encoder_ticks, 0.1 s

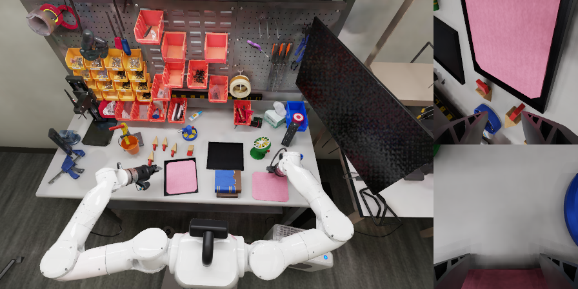R joints 15 -20 -20 -97 138 53 -48, 488 -344 12, 33 -1 -94, -2 -100 0, 57. L joints 21 18 -18 -116 32 -45 -14, 411 301 117, 56 -49 -67, -13 75 -65, 27. Camera -113 -34 1198, 54 3 -84, 7 -100 1
2222,1815,1826,950,3623,2655,1501,57,2287,2256,1843,727,2413,1539,1890,27

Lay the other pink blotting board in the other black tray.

2229,1824,1817,931,3664,2638,1456,56,2287,2256,1843,727,2414,1539,1890,28
